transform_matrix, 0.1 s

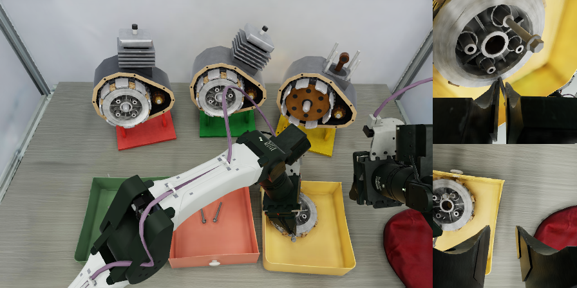R 309 -298 155, 63 2 -78, 10 -99 6, 31. L 276 -168 51, -11 -48 -87, -19 -85 49, 7. Camera 4 0 709, 60 1 -80, 2 -100 0
right matrix: 0.772 0.101 0.627 0.309 0.117 -0.993 0.017 -0.298 0.625 0.061 -0.779 0.155; gripper: 0.031
left matrix: 0.977 -0.186 -0.106 0.276 -0.214 -0.853 -0.476 -0.168 -0.002 0.488 -0.873 0.051; gripper: 0.007

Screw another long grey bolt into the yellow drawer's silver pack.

right matrix: 0.632 0.305 0.712 0.314 0.353 -0.932 0.086 -0.277 0.690 0.197 -0.696 0.164
left matrix: 0.999 0.010 -0.031 0.297 -0.009 -0.835 -0.551 -0.171 -0.032 0.551 -0.834 0.089; gripper: 0.000
